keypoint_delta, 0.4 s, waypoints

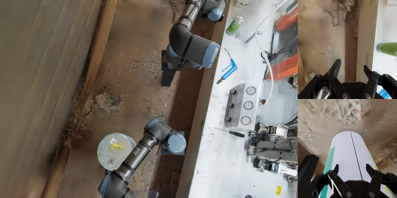R -278 1809 -224, 9 75 66, -97 -7 21, 88. L 426 1297 818, 0 100 0, 97 0 -24, 87. Camera 1435, 0 98 20, 100 0 0

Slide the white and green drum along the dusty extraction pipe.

R507497516501498502501499500 L500500499504501500495501502
